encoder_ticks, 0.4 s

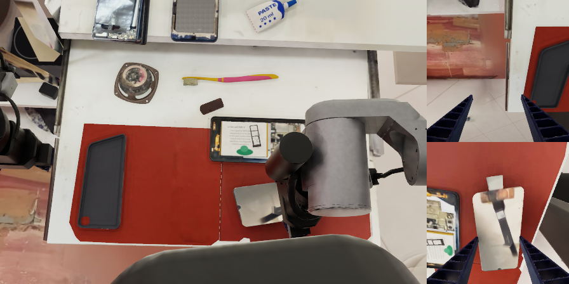R joints -60 -60 69 -129 -65 80 81, 244 -137 40, 0 0 -100, -100 -4 0, 66. L joints -68 77 -71 -106 86 74 50, 339 282 77, 0 0 -100, -14 -99 0, 78. Camera 140 -8 833, 26 -3 -96, -11 -99 0
1362,1371,2835,583,1310,2954,2973,66,1276,2925,1242,839,3031,2893,2618,78

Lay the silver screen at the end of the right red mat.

1347,1331,2852,595,1278,2925,2753,54,1276,2925,1242,839,3031,2893,2618,79
